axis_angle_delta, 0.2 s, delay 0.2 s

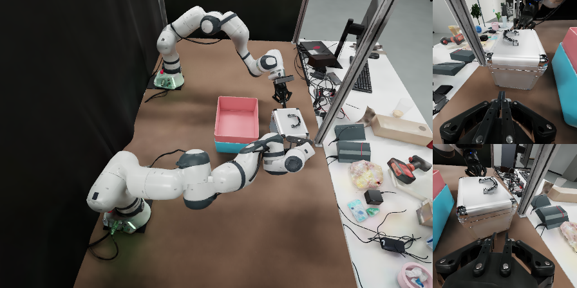R 802 -153 115, 29 70 -65, 95 -29 12, 25. L 770 206 108, 27 -72 -64, -95 -30 -5, 4. Camera 431 -981 1180, -5 62 -78, 100 8 0

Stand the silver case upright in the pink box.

right position: 0.6 0.0 -1.1; rotation: 0.85 0.46 0.27 0.9; gripper: 2.6
left position: 0.3 -0.3 -0.4; rotation: 0.78 0.62 -0.02 0.5; gripper: 0.4
